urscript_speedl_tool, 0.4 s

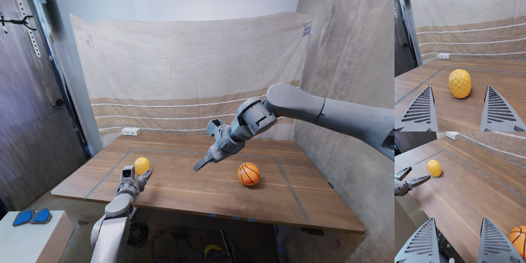R 37 421 545, -34 82 46, 80 0 60, 104. L -311 547 648, -18 28 94, 98 4 18, 118. Base. Camera 648, 0 44 90, 100 1 0

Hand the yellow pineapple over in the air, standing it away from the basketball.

halt
